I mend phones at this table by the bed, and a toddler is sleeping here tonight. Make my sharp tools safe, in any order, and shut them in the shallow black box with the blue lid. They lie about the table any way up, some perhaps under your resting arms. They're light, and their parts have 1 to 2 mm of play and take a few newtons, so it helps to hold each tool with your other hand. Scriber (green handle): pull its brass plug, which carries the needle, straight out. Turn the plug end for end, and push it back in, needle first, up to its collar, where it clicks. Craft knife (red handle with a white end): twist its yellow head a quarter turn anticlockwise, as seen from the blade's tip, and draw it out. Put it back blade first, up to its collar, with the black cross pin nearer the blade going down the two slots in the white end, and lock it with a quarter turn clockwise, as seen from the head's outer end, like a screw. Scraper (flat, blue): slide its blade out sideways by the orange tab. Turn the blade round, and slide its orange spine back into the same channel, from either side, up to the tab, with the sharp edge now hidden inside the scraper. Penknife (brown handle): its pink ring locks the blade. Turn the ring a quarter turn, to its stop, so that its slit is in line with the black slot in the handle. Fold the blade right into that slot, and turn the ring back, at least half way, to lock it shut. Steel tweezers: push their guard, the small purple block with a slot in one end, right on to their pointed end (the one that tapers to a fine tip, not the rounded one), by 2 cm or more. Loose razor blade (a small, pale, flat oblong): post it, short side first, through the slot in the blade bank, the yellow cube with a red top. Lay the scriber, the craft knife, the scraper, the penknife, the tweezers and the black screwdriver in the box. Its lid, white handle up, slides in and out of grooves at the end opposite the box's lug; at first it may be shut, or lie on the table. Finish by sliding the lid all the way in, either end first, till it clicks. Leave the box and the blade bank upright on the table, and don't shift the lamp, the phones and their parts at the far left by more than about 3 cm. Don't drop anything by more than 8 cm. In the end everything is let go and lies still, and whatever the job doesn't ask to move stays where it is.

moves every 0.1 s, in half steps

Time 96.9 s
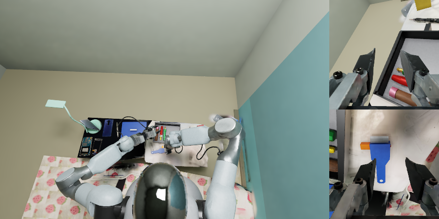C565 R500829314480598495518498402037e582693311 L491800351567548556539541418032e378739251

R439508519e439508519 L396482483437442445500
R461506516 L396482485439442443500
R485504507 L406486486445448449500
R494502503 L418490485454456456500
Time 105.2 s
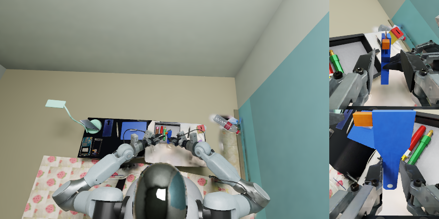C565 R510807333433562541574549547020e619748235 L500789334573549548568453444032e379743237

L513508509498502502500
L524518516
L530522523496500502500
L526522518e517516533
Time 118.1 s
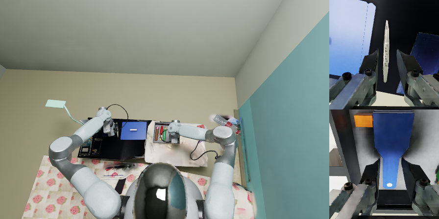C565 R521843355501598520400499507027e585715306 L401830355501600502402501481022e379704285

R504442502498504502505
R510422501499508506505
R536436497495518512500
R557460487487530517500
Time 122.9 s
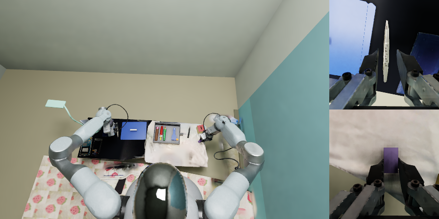C565 R576846339463591482456500590017e616720282 L401830355501600502402502481022e380705285

R500460502 L499526506
R500448502 L497550508
R502446504 L493568511e537524537
R498466504 L490564505e535518535
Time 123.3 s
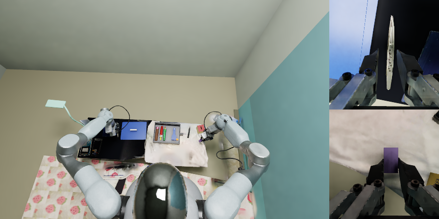C565 R576838339464591482456500590017e619716280 L401840357502600502402503481022e385708290

R498484504 L486550501
R500494500 L490528503
R502496500 L496518498
R504498502 L498512498
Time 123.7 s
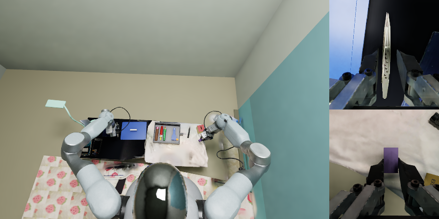C565 R575837339463591482456500590017e619716280 L400845358501600502402502481022e388710293

R504498502 L502512498e514490517
R502496502 L502512496e516486521
R502496502 L496508500
L498506502
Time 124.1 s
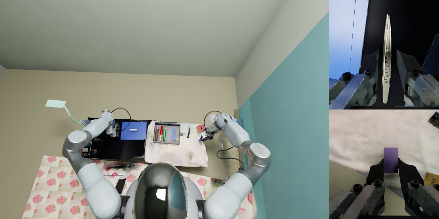C565 R575837339464591482456500590017e619716280 L400847358501600502402502481022e390709295

L500506500
L502506498
L502504496e507494507
L502504496e507494507
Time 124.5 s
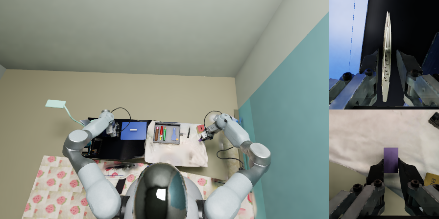C565 R575837339463591482456500590017e619716280 L400847358501600502402502481022e390709296

L500504496
L502504496
L502504496
L502504496
L502504496
L502504496
L502504496
L502504496
L502504496
L502504496
L502506496500500500491
L502508496500500500490
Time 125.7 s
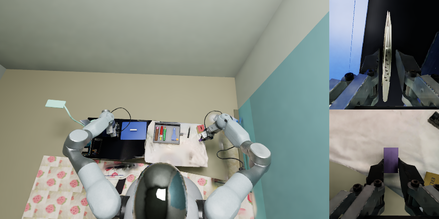C565 R576837339463591482456500590017e619715280 L400847359501600503402502481017e391708296

L500506496498500500481
L499506494498500500485
L497504494500500500491
L499504492500500500491
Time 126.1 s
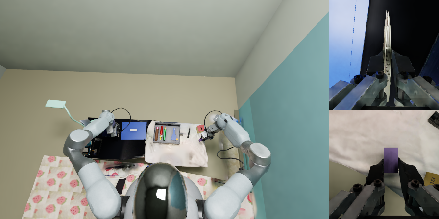C565 R576837339463591482456500590017e619715280 L400847359501600503402502481010e391708296

L499504492498500500491e504496504
L499504492e505496506
L497504494
L499504494
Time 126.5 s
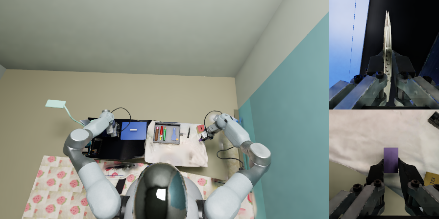C565 R576837339463591482456500590017e620715280 L400847359502600502402502481010e391708297

L499504494
L499504494
L499504494
L499504494
L499504494
L499504494
L499504494
L499504494
L499504494
L499504494
R490492499507494505490 L499488494
R480486498513488509490 L499472494
R455468492526472520490 L515450493499494494491
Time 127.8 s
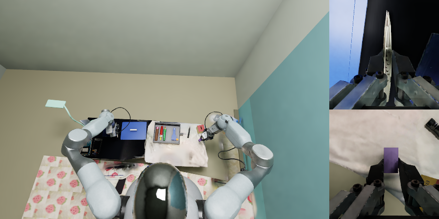C565 R573834339460591487450490586017e622714277 L400844357501600502402501480010e390705296

R429450488539456529490 L529436489499488488491
R410434484553448533490 L560444473494476478491e472458480
R398426483561444535490 L583456462491464471491e476468480
R391424472565442534490 L598462449485456465491
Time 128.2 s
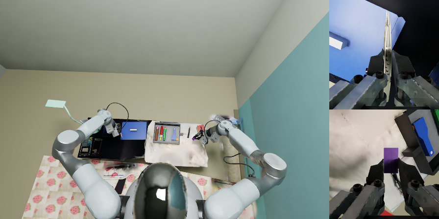C565 R556821339442582504430448549017e630710266 L412833351518598498411516458010e384698291

R389428472567444532490 L605460442478450460491
R392440465565446532490 L614454446474450460491
R396450465563446532490 L614454446473452462491
R404468462559446535490 L615460441469454463491
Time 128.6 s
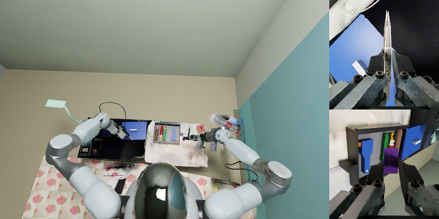C565 R535808333422561513438423486017e632713258 L435824340547588493440526424010e379698286

R406476464558446539490 L613466438462456461491e483530471
R410486462560452541490 L613482436457458464491e492546479
R414490462562456541490 L615492439455458464491
R422496463560464539490 L617502437451462464491
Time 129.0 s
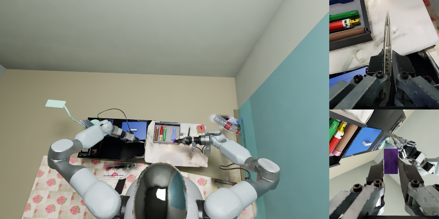C565 R517802326405530504475429434017e627722263 L458821328572568487474510404010e379707283

R425496471556472537490 L617510433447466465491
R431506472541482526490 L613514438445470465491e530586501
R434512478528488520490 L609516440443472465491e534596493
R444516481513494511490 L598514449447478471491
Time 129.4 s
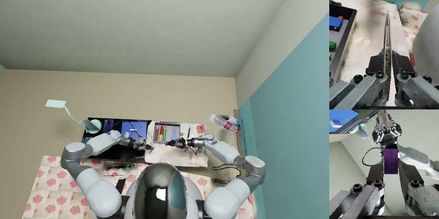C565 R504802321401512498495448415017e619733268 L482822315590540482493473404010e385722284

R454526482e476534500 L584514454452484476491
R472522484e486526495 L556508475468490483491
R485518485 L533508483481494490491
R493510493 L512504497492496497491
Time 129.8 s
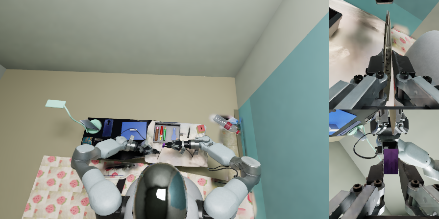C565 R500806319401512498496448415017e616737268 L493824309595526482495454412010e391732284

R495504494 L504502500
R495500494
R495500494
R495502494
R495502494
R495500494
R495500494
R495502494
R495502494
R495500494
R495500494
R495500494
R495504492
R495506492
R493508489502498500490
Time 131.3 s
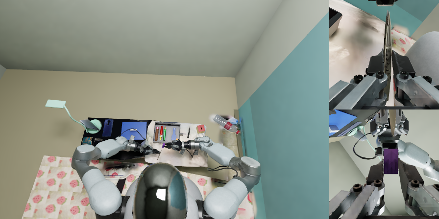C565 R499807319401512498496448415017e616737267 L493824309595526482496453412010e392733284

R493512487
R493512487
R495510488
R495512490
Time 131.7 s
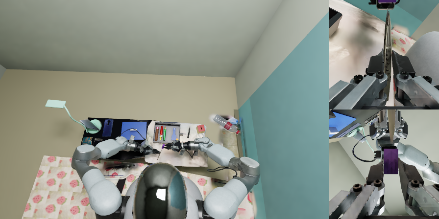C565 R499808317401512498496449414017e615738267 L493824309595526482496453412010e392733284

R493514489
R493514489
R495510490
R495506492
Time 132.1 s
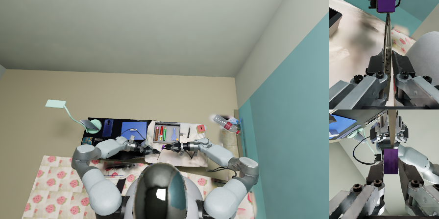C565 R498810317401512498496449414017e614739267 L493824309595526482496453412010e392733284

R495504492
R497502494
R497502494
R497502494
R497502494
R497502494
R498502496
hold
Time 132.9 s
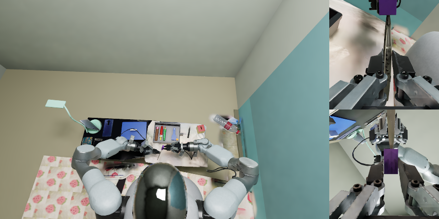C565 R498810316401512498496449414017e614740267 L493824309595526482496453412010e392733284

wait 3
R498502498
R498504496
R495512492
R493518489
R493520487
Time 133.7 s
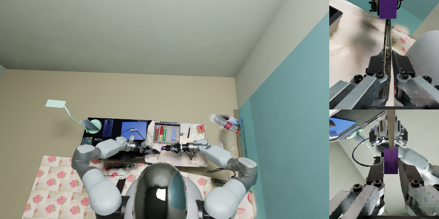C565 R497812315401511498496449414017e613741267 L493825309595526482496453412010e392733284

R493524485 L502496502
R493522485 L504494502
R495520484 L506490503
R497518486 L508490503
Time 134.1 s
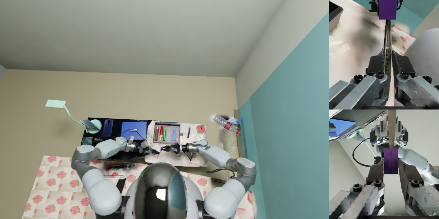C565 R496814314401511498496450414017e612742267 L492825309595526482496453412010e391733283

R499516486 L508488503
R500502496
hold
hold
R500500500500500500516
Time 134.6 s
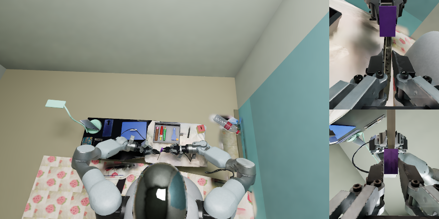C565 R496815313401512497496449414018e612742267 L493824309595526482496453412010e392733284

R500500500500500500516
R500500500500502500514
R500500500500502500506 L498504500
L498504500
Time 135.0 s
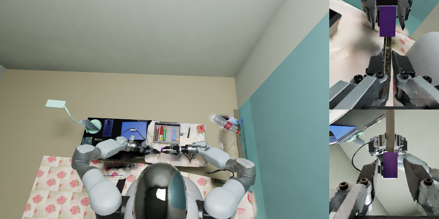C565 R495815313401512498496449414032e612742267 L493824309595525481495453412010e392733284

hold
R502500502
hold
R518498500
R534496501
R561496509497500494500 L503498508497498506491
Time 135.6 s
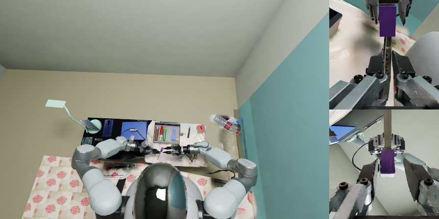C565 R500815312401512497496448414032e614740266 L493824310595526482496453412010e391731284

R578496515493502491500 L505496516495496514491
R575500529482506478500 L511482535491488529491
R559506535471508464500 L517474551484480542491
R550502546466512455500 L528460562482474550491
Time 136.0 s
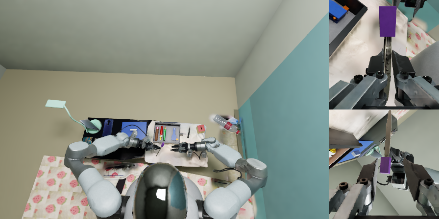C565 R514818318406533499479437425032e621731265 L494823320586550491522447418010e387722286

R553504551461516447500 L536454567481468554491
R555504553461522445500 L538458567483464554491e497460516
R555504553463526445500 L536466569487462553491e521482530
R555506551467530447500 L536486569491458551491
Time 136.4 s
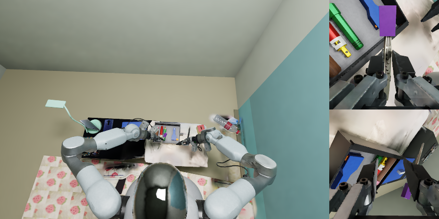C565 R527823329427568499440435453032e625720268 L499819336559581505566456439010e389714292

R553504555471532446500 L539502573493454551491
R553506553473536446500 L531524574495450553491
R549504556477538446500e467448579 L527532582499448554491e636516586
R557510553483540441500 L523532578504450548491e639516574
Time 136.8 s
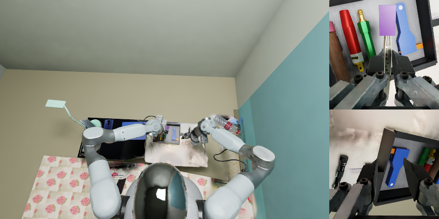C565 R539825340459591500409460487032e621714278 L506823351521596517594485470010e410718306

R561514555487542441500 L517528573508458539491
R552512548489540449500e444478571 L504524548506470526491
R542508544496534456500e442482565 L503516532505480516491
R533504533499522470500 L497510514503490508491
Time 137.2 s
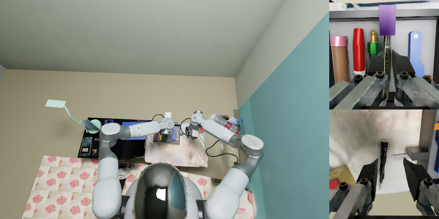C565 R549828349491600500401491513032e611711290 L508827359501597523599502488010e427721312

R518504518499514484500 L500504504
R509502511499508492500
R501500506
R498498502
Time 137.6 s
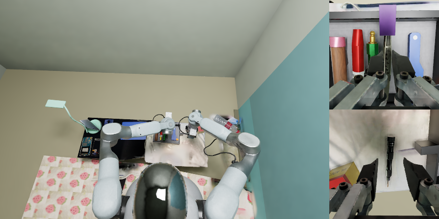C565 R552829351499600500402499519032e608711293 L509827360500597523599503489010e428722312

hold
hold
hold
R498498502
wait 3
L500506498
L500510496
L501514494
L501516494498498500491
L501522494
